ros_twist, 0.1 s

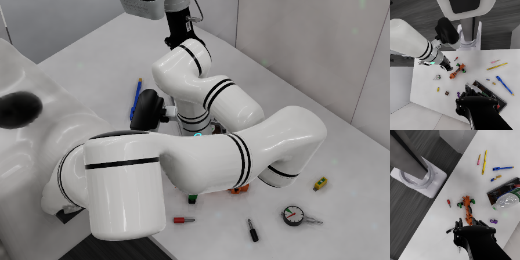R 291 -80 133, 17 0 -98, 82 56 15, 38. L 380 48 272, 0 -26 -96, -7 96 -26, 7. Camera -194 -531 1012, 47 46 -75, 70 -71 0

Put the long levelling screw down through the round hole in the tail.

right_twist: {linear: {x: 0.121, y: 0.062, z: -0.120}, angular: {x: -1.02, y: -0.22, z: 0.47}}
right_gripper: {position: 0.038}
left_twist: {linear: {x: -0.005, y: -0.005, z: -0.004}, angular: {x: 0.00, y: 0.00, z: 0.00}}
left_gripper: {position: 0.000}
